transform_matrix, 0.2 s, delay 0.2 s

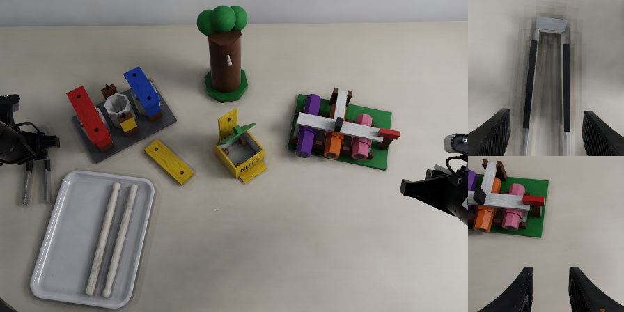R 248 -330 218, 62 -7 -78, -12 -99 -1, 27. L 366 420 53, 20 4 -98, 15 -99 -1, 56. Camera -2 1 856, 41 0 -91, 0 -100 0
right matrix: 0.775 -0.119 0.621 0.248 -0.100 -0.993 -0.066 -0.330 0.624 -0.010 -0.781 0.218; gripper: 0.027
left matrix: 0.968 0.151 0.198 0.366 0.147 -0.989 0.036 0.420 0.201 -0.006 -0.979 0.053; gripper: 0.056

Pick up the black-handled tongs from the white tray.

right matrix: 0.775 -0.119 0.621 0.248 -0.100 -0.993 -0.066 -0.330 0.624 -0.011 -0.781 0.218
left matrix: 0.969 0.147 0.198 0.372 0.143 -0.989 0.037 0.421 0.202 -0.008 -0.979 0.029
